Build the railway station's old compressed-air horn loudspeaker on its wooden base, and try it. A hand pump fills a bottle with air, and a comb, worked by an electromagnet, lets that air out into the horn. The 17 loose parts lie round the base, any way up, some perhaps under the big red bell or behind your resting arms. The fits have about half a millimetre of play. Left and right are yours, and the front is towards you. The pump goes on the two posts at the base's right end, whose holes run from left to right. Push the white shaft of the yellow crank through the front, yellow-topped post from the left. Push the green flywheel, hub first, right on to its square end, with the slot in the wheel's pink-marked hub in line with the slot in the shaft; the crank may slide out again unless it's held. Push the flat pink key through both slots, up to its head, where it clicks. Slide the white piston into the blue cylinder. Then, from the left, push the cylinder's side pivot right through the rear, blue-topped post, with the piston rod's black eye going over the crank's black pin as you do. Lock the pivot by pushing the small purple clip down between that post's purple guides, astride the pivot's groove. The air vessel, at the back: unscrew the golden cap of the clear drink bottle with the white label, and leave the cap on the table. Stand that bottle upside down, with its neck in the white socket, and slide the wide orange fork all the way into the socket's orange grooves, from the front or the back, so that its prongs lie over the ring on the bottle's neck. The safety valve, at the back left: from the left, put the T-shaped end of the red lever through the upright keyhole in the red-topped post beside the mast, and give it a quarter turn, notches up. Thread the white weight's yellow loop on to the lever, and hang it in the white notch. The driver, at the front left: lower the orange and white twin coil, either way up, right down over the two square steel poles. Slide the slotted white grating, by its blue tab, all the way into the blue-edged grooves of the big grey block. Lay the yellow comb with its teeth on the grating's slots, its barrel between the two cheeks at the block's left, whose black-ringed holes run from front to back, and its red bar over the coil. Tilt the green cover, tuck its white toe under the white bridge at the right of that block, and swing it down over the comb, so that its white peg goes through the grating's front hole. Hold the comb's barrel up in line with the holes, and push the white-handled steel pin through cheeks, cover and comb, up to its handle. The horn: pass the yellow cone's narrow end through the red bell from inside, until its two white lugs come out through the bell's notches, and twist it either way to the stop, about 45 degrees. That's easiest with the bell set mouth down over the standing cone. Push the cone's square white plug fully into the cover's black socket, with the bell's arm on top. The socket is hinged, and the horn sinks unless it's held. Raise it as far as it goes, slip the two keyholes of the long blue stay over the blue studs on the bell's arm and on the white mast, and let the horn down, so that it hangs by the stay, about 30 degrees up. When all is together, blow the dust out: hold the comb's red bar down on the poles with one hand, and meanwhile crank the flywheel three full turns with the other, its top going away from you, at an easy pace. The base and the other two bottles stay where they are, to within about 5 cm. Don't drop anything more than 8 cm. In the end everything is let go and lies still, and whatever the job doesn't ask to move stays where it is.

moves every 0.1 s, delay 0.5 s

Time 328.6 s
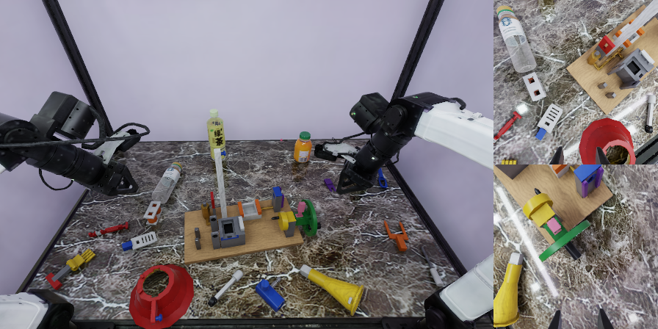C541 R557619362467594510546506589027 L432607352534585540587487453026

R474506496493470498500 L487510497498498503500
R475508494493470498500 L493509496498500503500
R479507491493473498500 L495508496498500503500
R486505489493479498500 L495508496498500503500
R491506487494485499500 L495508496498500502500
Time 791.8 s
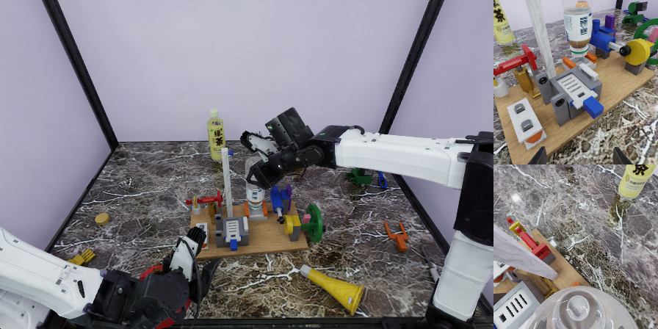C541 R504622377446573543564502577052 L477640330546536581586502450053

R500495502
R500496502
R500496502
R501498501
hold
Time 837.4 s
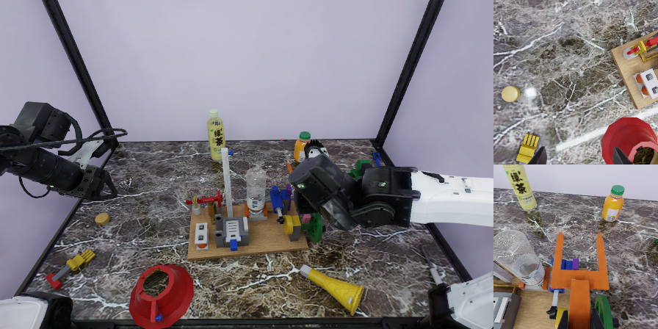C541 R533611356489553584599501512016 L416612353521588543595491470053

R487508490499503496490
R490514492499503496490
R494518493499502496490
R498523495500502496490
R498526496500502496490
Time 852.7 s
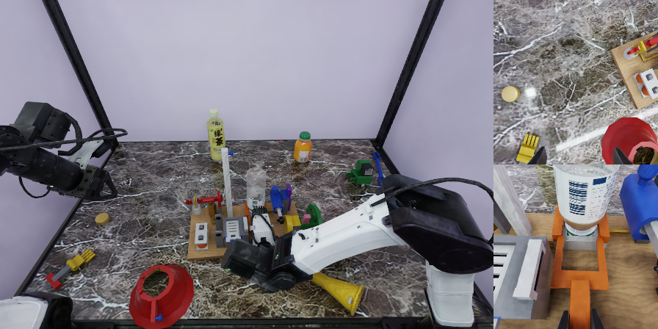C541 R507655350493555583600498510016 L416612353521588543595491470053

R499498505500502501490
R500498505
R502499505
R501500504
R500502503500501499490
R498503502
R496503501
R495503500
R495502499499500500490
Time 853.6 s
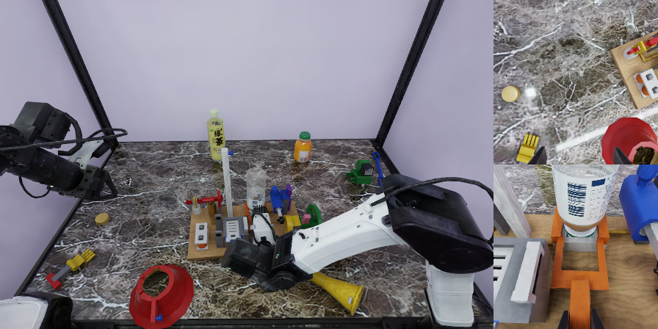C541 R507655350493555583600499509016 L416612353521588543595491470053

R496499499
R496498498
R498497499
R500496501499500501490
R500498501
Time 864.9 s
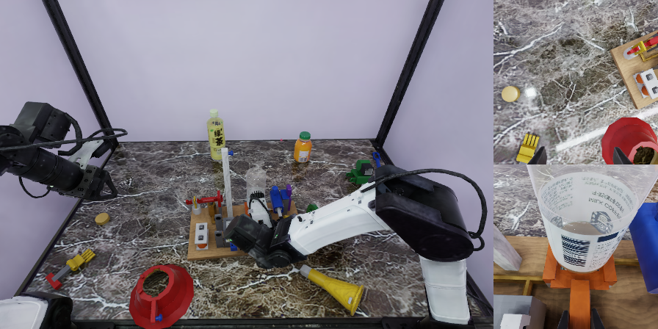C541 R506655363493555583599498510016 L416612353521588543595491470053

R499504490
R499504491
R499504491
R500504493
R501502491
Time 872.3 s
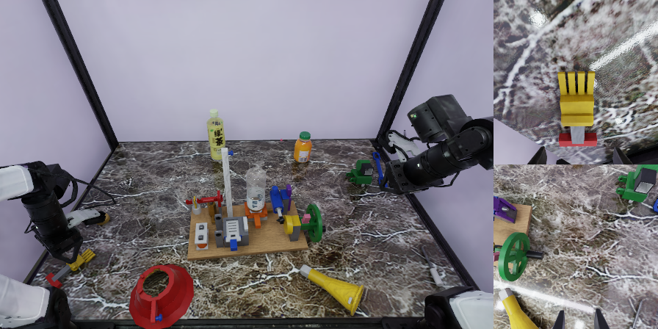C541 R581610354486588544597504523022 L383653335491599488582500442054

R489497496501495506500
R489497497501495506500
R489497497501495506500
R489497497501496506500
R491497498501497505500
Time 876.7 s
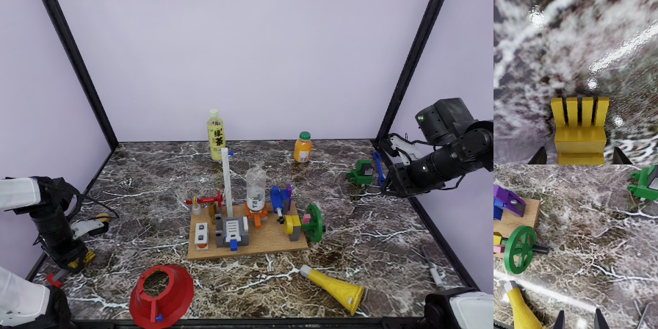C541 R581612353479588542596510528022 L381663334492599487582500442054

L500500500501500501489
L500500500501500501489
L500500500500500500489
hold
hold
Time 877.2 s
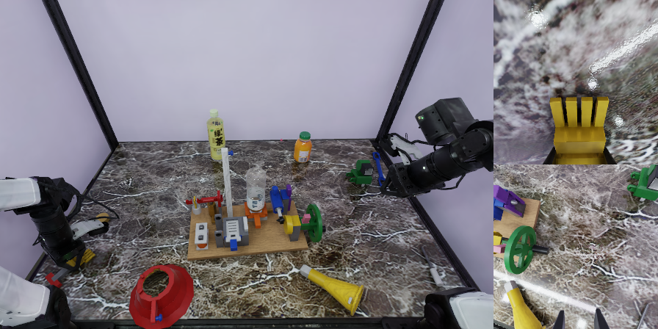C541 R581611353479588542596510528022 L381663334491599487582500442034

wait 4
L500495500
L500491500
L503481502
L506470504
L518468514501498500490
L529472521501497500490
L529481516500496499490
L532490516498494498490
L533496517498492498490
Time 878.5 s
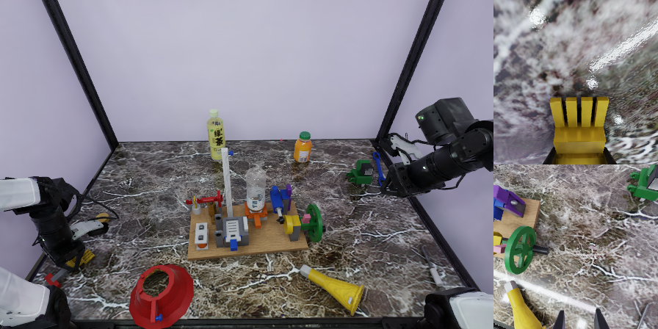C541 R581611353479588542596510528022 L381662334491599486581499442034

L539498523498492498490
L532498519500493497490
L532497520500492497490
L534497521500492497490
L541497528500492497490
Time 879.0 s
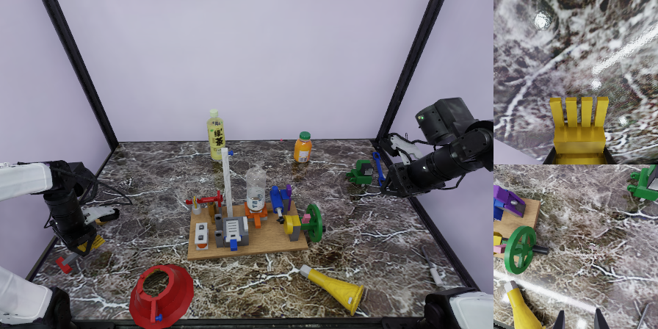C541 R581611353479588542596510528022 L389656341489599488580502440034

L534498521500494496490
L531499517500493496490
L528499515500493496490
L530500518500494496490
L530500517500495496490
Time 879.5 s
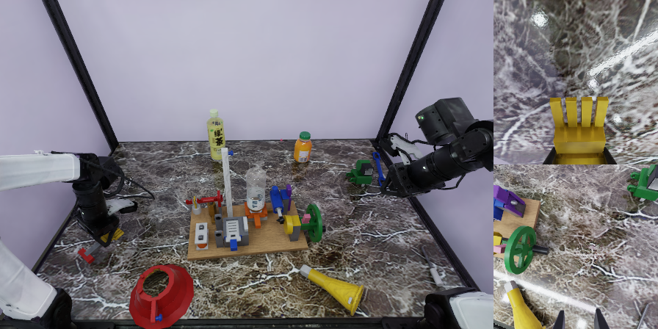C541 R581611353479588542596510528022 L401657349488598486582502443034

L524502512500495496490
L518504509500495496490
L515505508500496496490
L515505509501496496490
L514502509502497496490
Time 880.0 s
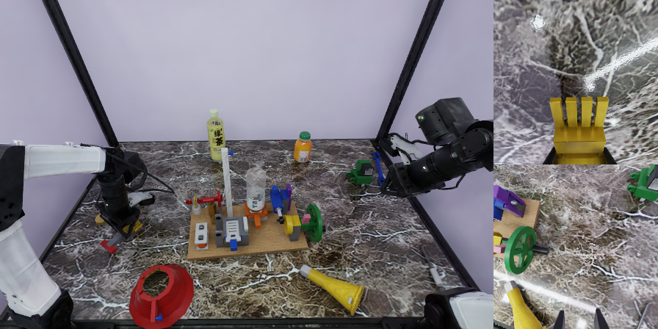C541 R581611353479588542596510528022 L411659356489598486584502445034

L513501509502498496490
L511502508502498496490
L510503507502498496490
L509503507502498496490
L509502506501498496490
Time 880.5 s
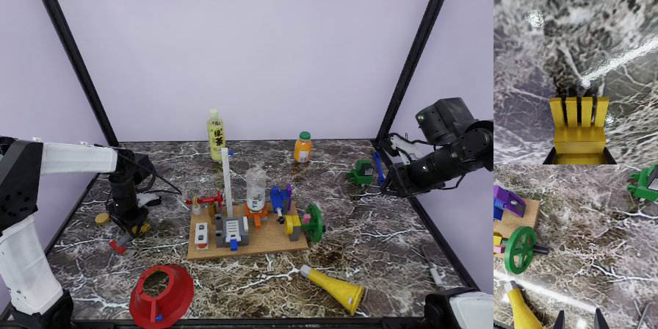C541 R581611353479588542596510528022 L414662357489598484585501448034

L508502504501498496490
L508501502500498496490
L508501502500498497490
L508501502500498497490
L508501502500498496490
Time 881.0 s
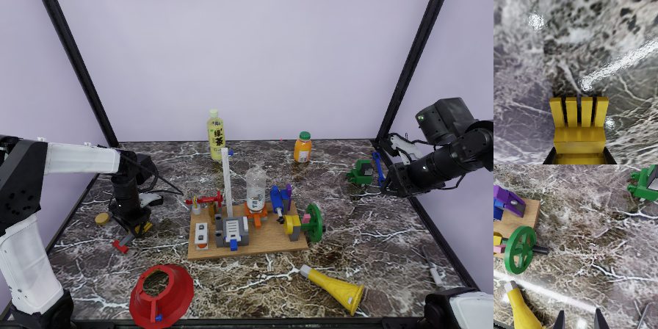C541 R581611353479588542596510528022 L415663359489598485585502448034

L508501502500499496490
L508501502500499497490
L506501501
L504500501
L502500500
hold
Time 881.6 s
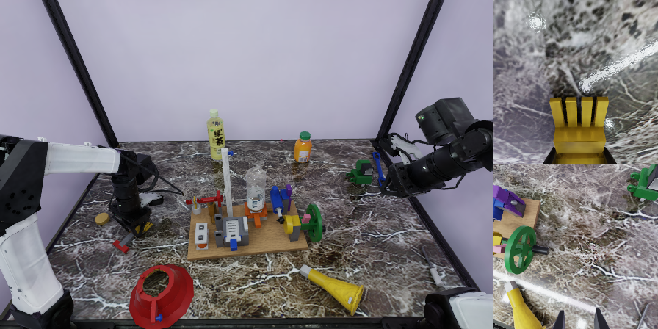C541 R581611353479588542596510528022 L415663359490598485586501449034

L501500500500501499515
L501500500500501499515
L500500500500501500512
L497498500
L496497500
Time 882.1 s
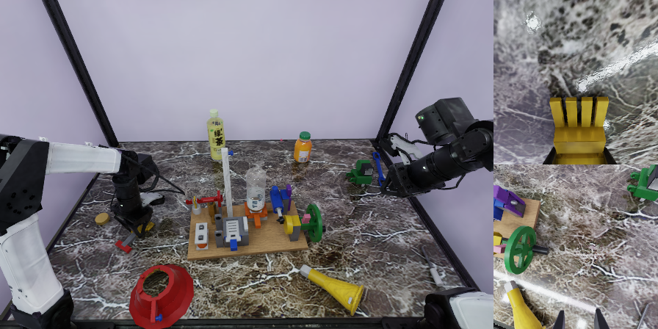C541 R581611353479588542596510528022 L417663359492599485587500450034

L496497501
L496497500
L496498500
L496495501
L497492501
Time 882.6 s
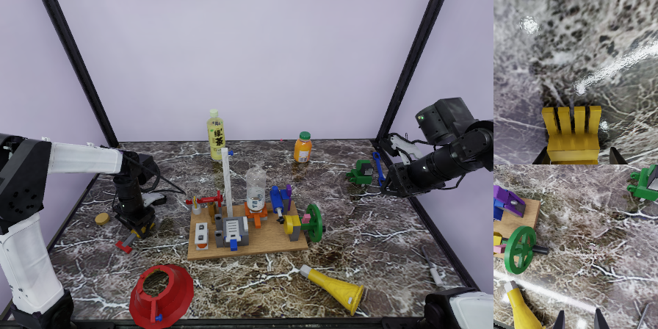C541 R581611353479588542596510528022 L418664359494599485586498450048

L499484502
L500476503
L500472503
L500471501
L499478497
L498485495
L498491494
L498494496
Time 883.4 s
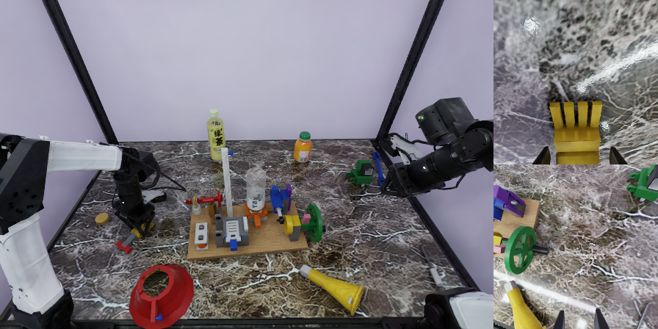C541 R581611353479588542596510528022 L418661361493599486586498450048

L499494497
L499494498
L499494499
L499495499
L499498500
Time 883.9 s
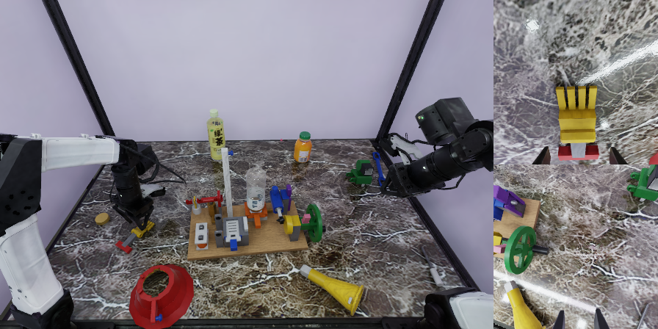C541 R581611353479588542596510528022 L418657361493599485586498450048

hold
hold
hold
L499499499502500498491
L498498497504500497491
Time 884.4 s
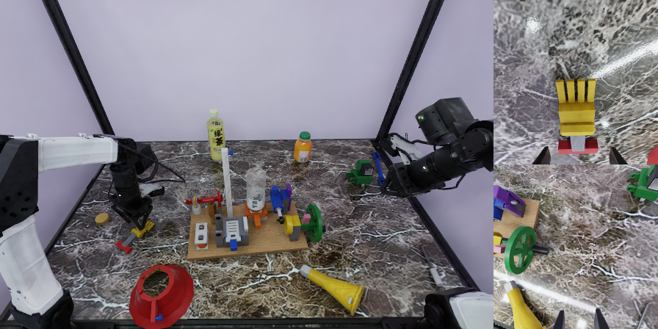C541 R581611353479588542596510528022 L418655361493599485586499449048

L496496493509500494493
L494496488514500492500
L491497486518499490500
L491496488521499488500
L493496491523499486500
L496496494523500485500
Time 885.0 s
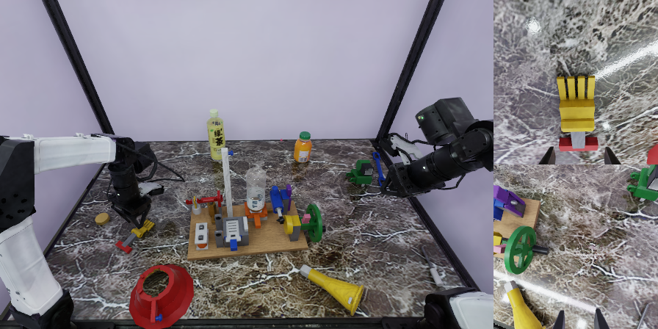C541 R581611353479588542596510528022 L418654360493599488586499449039

L500499499517501488500
L501502502516501489500
L502505503515502489500
L502512502512501490500
L504511506510501492500
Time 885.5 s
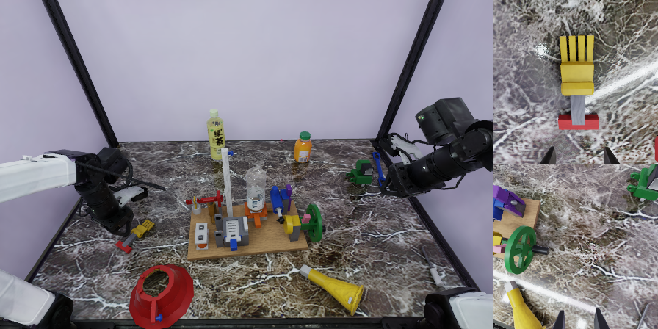C541 R581611353479588542596510528022 L412650351502600509587503450038

L507512511507502493500
L507513512505502494500
L506513511504501495500
L506514510503501496500
L505513509502500496500
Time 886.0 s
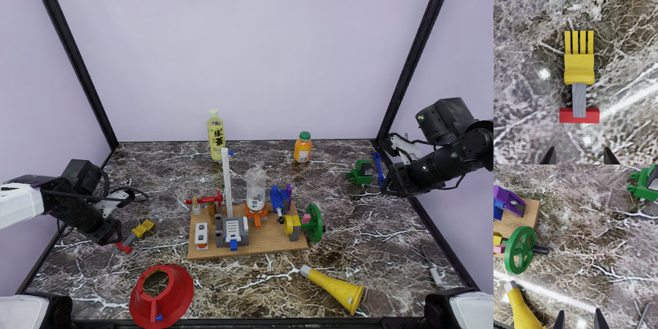C541 R581611353479588542596510528022 L410649348511596526587503451038

L505512507501500496500
L505509507501500496500
L505508506501500496500
L505508505501500496500
L505508504500501496500
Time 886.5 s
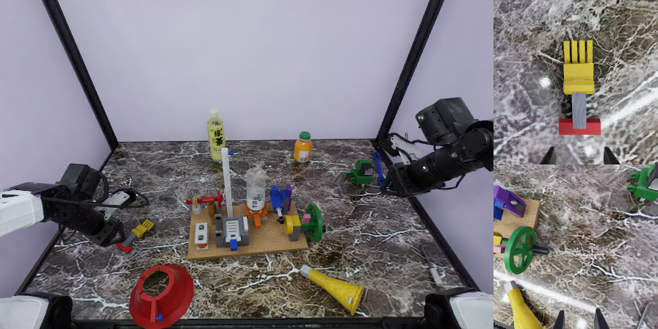C541 R581611353479588542596510528022 L411651349514594530587504450038

L504507503500500497500
L502504504
L501501503
hold
hold
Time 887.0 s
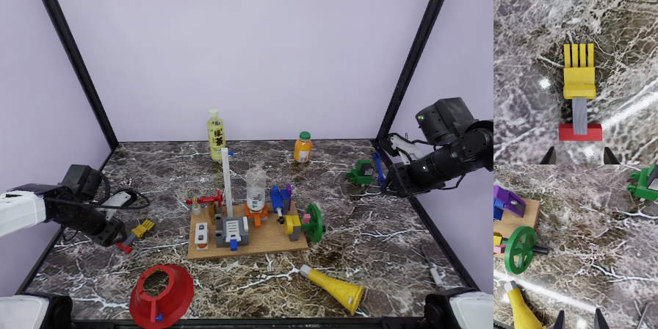C541 R581611353479588542596510528022 L412653350515594531586503450038

hold
L499500498
L499500498
hold
hold
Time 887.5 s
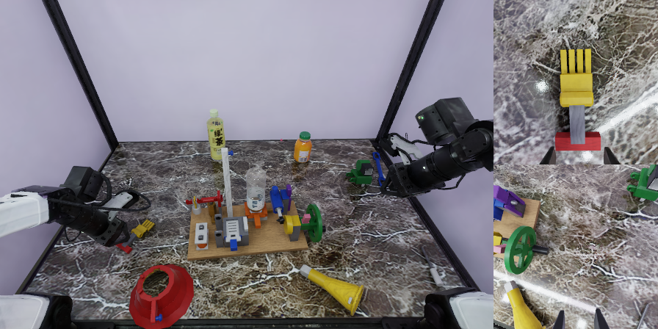C541 R581611353479588542596510528022 L413654351517593532586501449038

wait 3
L499504500
L500507502
L501513504500499500500
L502516507
L503516510
L503509512504500499500
L504506513505500499500
L504505512505500499500
L504506511504500499500
L504508510
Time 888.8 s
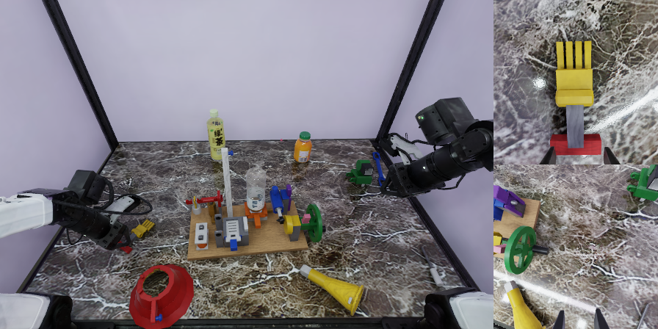C541 R581611353479588542596510528022 L413659350517594528587499450038

L504505509
L505504509503501500500
L505504508
L504503507
L503502506
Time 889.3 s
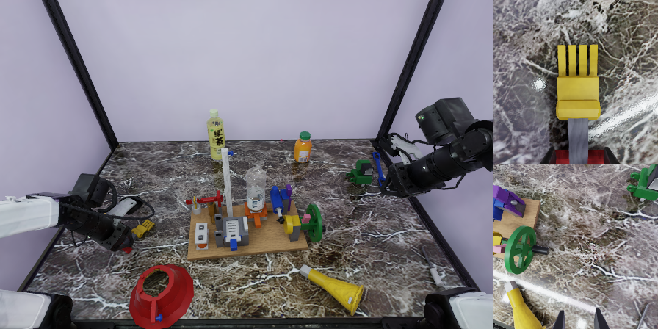C541 R581611353479588542596510528022 L413661352517594530587500451038

L503501505
L503500505
L503500504
L503500504
L502500504
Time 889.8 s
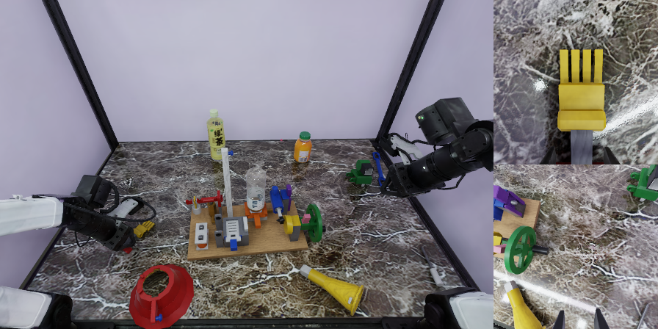C541 R581611353479588542596510528022 L413663354517594531587500452038

L501500503
hold
hold
hold
hold
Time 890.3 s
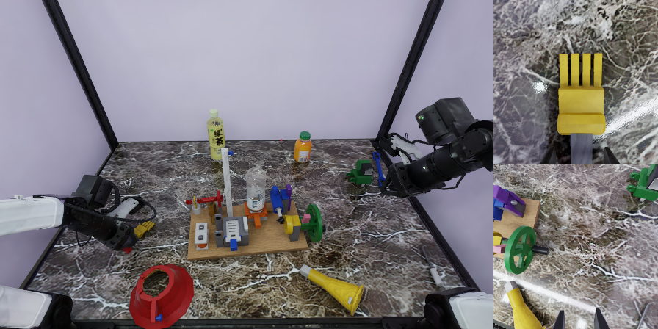C541 R581611353479588542596510528022 L414663354517593532587500451038

hold
L500500499500500500469
L500500499500500500469
L500500499500500500481
L500500499500500500492
L500500499500500500492
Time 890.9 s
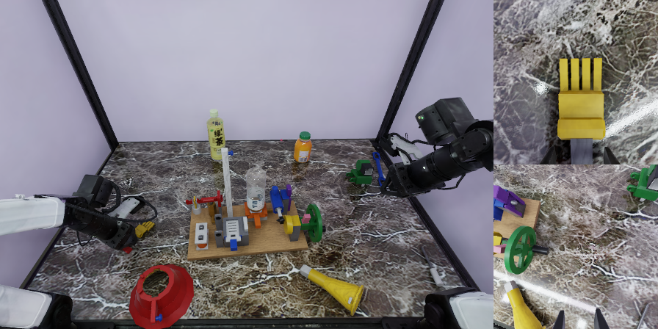C541 R581611353479588542596510528022 L414663355517593533587501451038

L500500499500500500492
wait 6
L500496500
L500493500
L501479500
L502466500500501500490
L509448503501504499490
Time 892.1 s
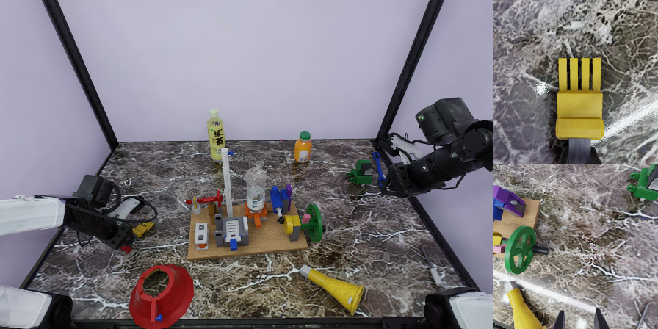C541 R581611353479588542596510528022 L414663355517593533587501451016

L515435506502507499490
L522432503500510499490
L527434497498513499490
L533447493497516499490
L538458491497519499490
L543476491497522499490
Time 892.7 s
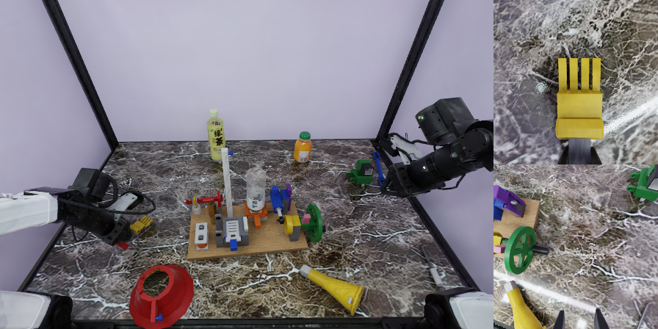C541 R581611353479588542596510528022 L415655355518593533586502449016

L546488493497523499490
L538494496498520499490
L541494499499520498490
L544491502501521496490
L541490504502519496490
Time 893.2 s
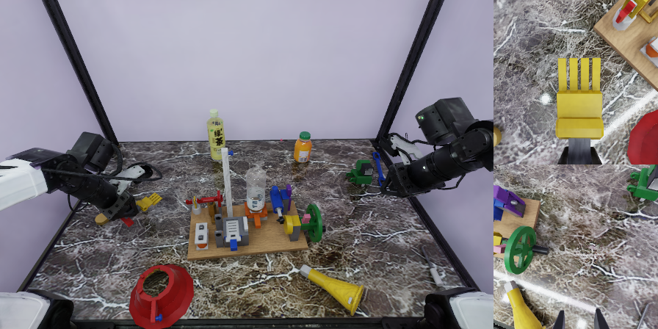C541 R581611353479588542596510528022 L427633356524592532576503435016

L545490503502522495490
L548489505503523494490
L545488507503521494490
L548492506503522493490
L550495506503522493490
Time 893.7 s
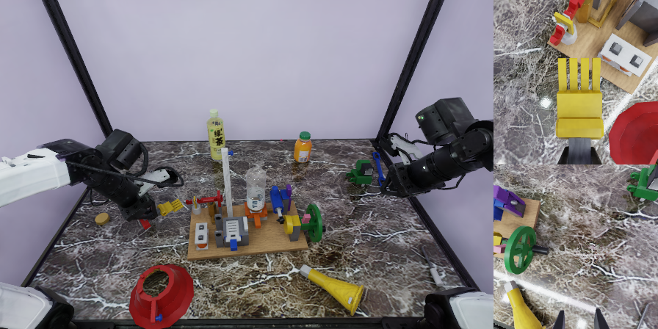C541 R581611353479588542596510528022 L441634353528594521559501419016

L546496506504521493490
L545500506504520493490
L539502506504517493490
L536503507503515493490
L534502507503514492490
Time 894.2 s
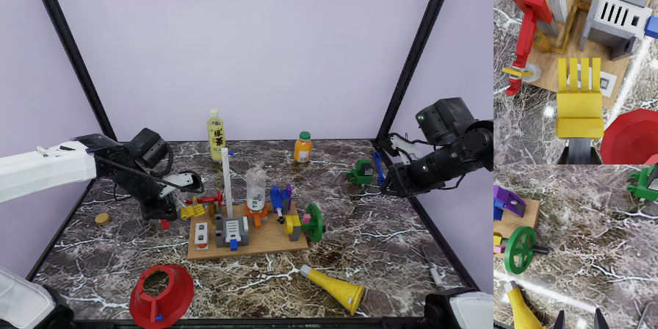C541 R581611353479588542596510528022 L454634352532594513539499408016

L527496508503510492490
L523495508503508492490
L521495507503507492490
L520498506503507493490
L519500505502507493490
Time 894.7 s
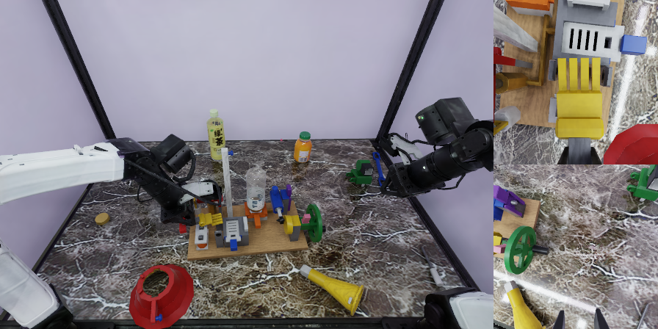C541 R581611353479588542596510528022 L465640352534594506520499402016

L518502504502506494490
L515501503501505494490
L513503502500505495490
L511505501500505495490
L510504501500504496490
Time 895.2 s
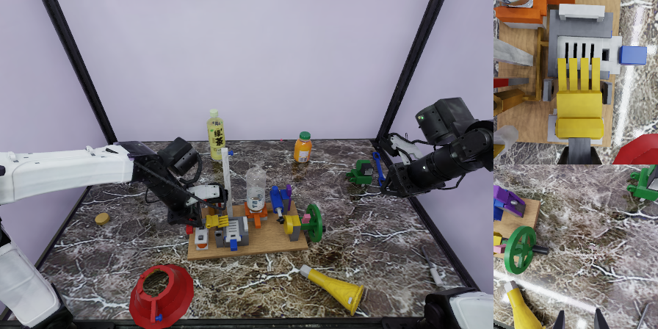C541 R581611353479588542596510528022 L468642353536593506516500401016

L510503500500504496490
L510499501500504496490
L510499501500504495490
L509499501499504496490
L509499501499504496490
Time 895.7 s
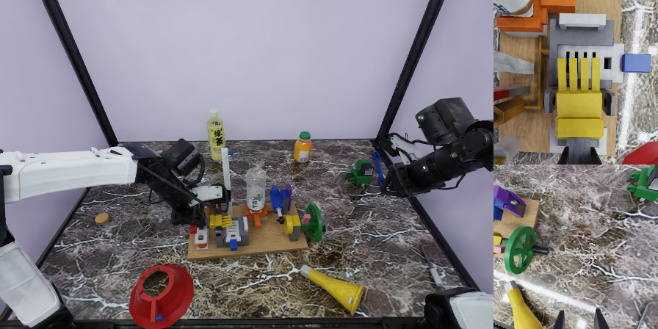C541 R581611353479588542596510528022 L470643353538592507514501401016

L508499501499503496490
L506497502500502497490
L505495503501501497490
L503495502
L502496502
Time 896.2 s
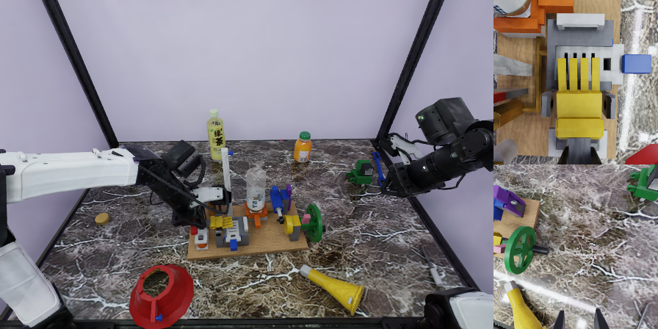C541 R581611353479588542596510528022 L471644353538592506513501401016

L501496502
L501496502
L501497502
L500498501
hold
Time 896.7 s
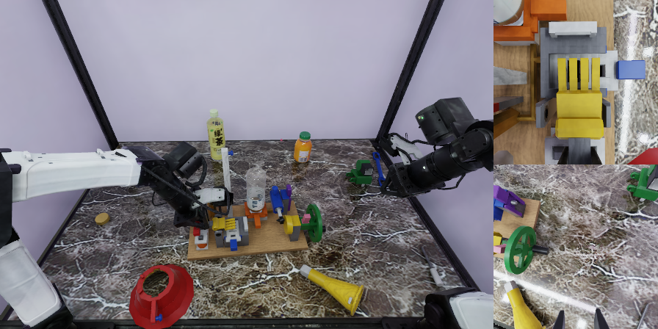C541 R581611353479588542596510528022 L472645353541591504510499401016

hold
hold
L500502501
L501504501501500499490
L502507502
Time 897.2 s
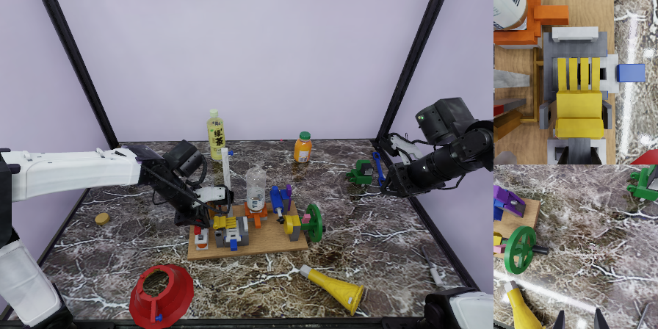C541 R581611353479588542596510528022 L473644353542591504510500401016

L503510502502500498490
L502513501
L500515499
L498514498
L498513497
L496514496
L496514495
L496513496
L496513495
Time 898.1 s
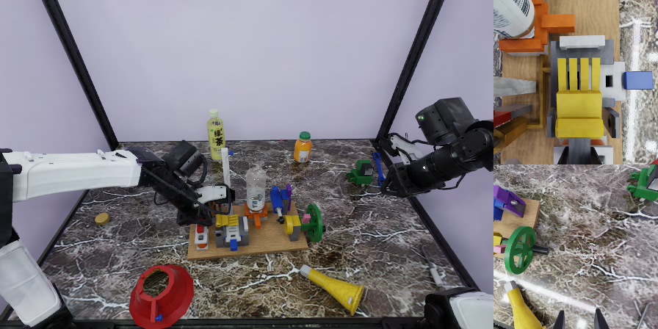C541 R581611353479588542596510528022 L475644355545589508511503401016

L496513495497500502490
L496511496
L498507497
L500502499
hold
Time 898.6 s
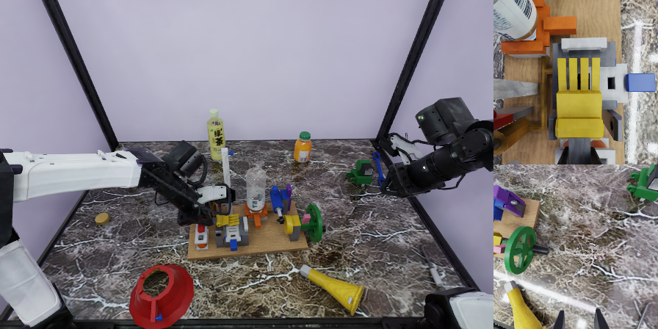C541 R581611353479588542596510528022 L475644355545589508511504401016

hold
hold
L500500499
L500502500
L500503500
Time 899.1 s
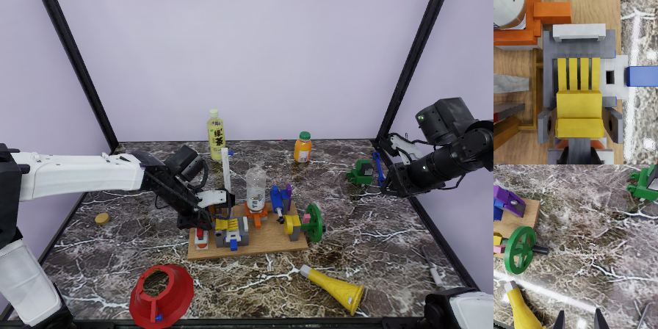C541 R581611353479588542596510528022 L474648354543590506510502401016

L499504500
L500505500499500501490
L500505500
L500504500
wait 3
L500500500500500501516
L500500500500500501516
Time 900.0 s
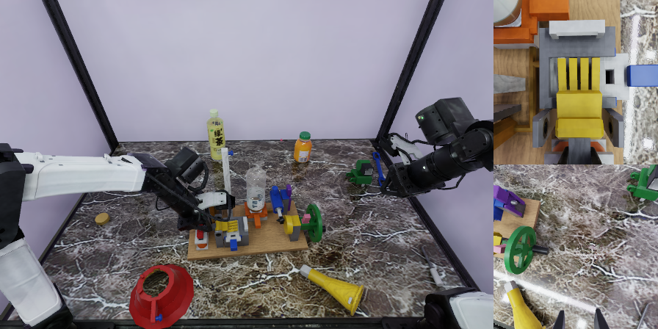C541 R581611353479588542596510528022 L474649354543590505510501401016

L500500500500500501514
hold
hold
hold
hold
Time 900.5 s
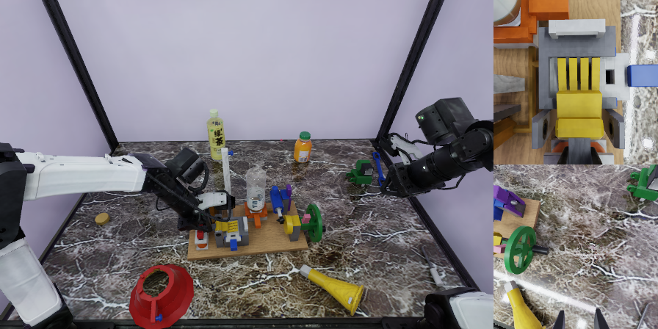C541 R581611353479588542596510528022 L474649354543590505510501401023

hold
L497496502
L495494503
L491487501
L488481499
L485477499
L485473499
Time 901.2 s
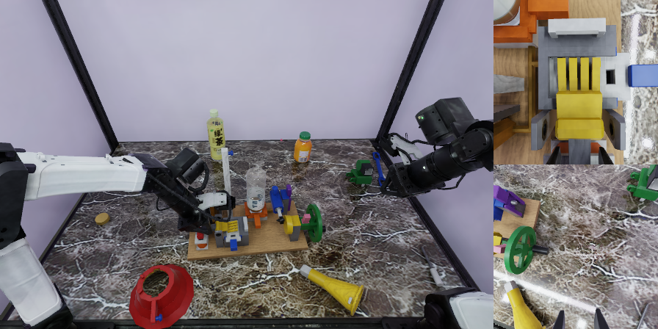C541 R581611353479588542596510528022 L474649354543590505510501401030

L488477499
L492483498
L494490497
L494492498
L495492499
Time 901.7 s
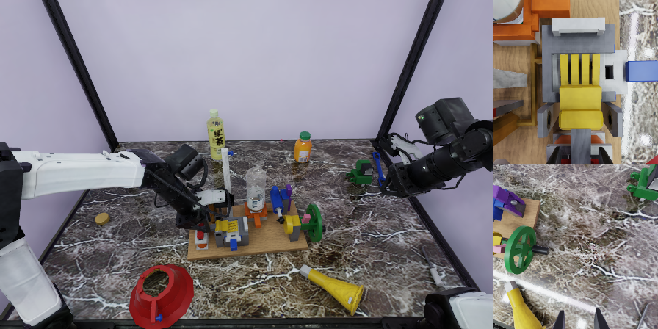C541 R581611353479588542596510528022 L472647354542591504510500401030

L496492499
L497492500
L498494499
L499497499
hold
